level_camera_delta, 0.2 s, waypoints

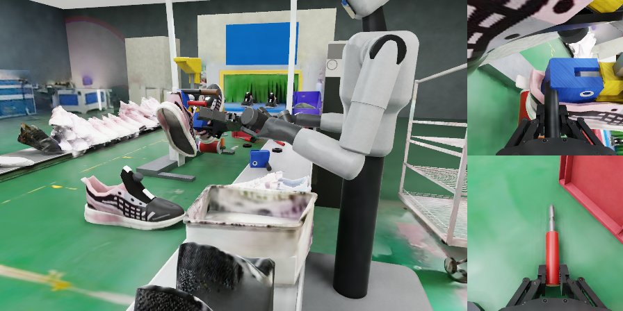R 109 340 1672, -58 53 62, 73 0 68, 16. L -95 199 1198, -64 25 73, 16 -88 44, 17. Camera 328, 0 25 97, 100 -1 0

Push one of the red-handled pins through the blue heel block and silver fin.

R498469493502501501484 L500500500500500500483
